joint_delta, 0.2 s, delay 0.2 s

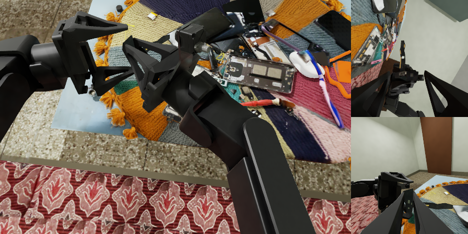R joints -25 3 13 -54 -19 43 -6, 555 -8 161, 66 75 9, 74 -62 -27, 18. L joints 37 1 -4 39 98 10 -74, 559 7 149, 21 -98 -2, 41 7 91, 72. Camera 331 -86 452, 35 2 -94, 3 -100 -1

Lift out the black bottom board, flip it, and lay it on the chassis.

R504527496469489513604495 L468424516554520529439501
